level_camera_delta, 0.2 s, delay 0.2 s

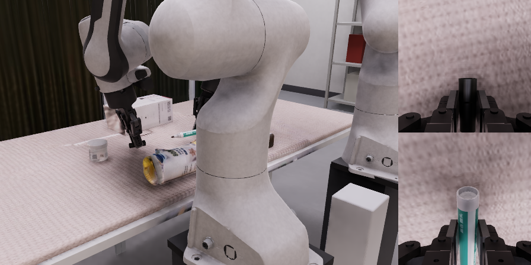R 0 331 1017, -35 92 -20, 50 0 -86, 15. L -171 333 916, 23 97 13, 50 0 -87, 14. Camera 376, 0 32 95, 100 0 0

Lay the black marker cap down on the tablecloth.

R509511505500500500485 L491510496500500500486
